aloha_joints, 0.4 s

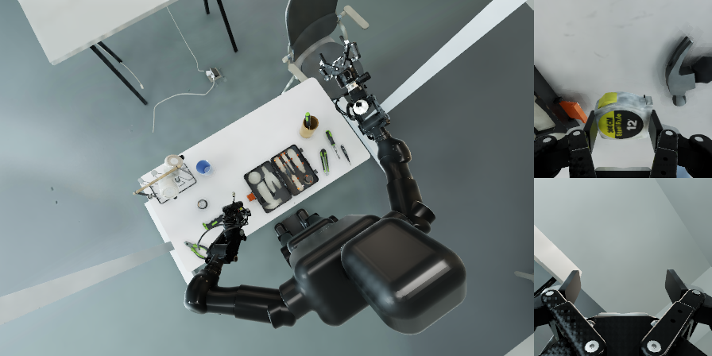R joints 53 -29 61 36 3 21 9, 659 -405 470, 96 4 27, -19 -64 75, 88. L joints -59 47 5 -99 68 -22 31, 333 256 90, 30 -10 -95, 30 95 -1, 53. Camera 259 119 1180, 13 -7 -99, -53 -85 -1
[-1.021, 0.828, 0.091, -1.725, 1.180, -0.376, 0.545, 0.60, 0.931, -0.498, 1.065, 0.624, 0.047, 0.374, 0.157, 1.00]

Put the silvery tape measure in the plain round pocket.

[-1.105, 0.648, 0.101, -1.606, 1.092, -0.397, 0.597, 0.41, 0.931, -0.498, 1.065, 0.624, 0.047, 0.374, 0.157, 1.00]
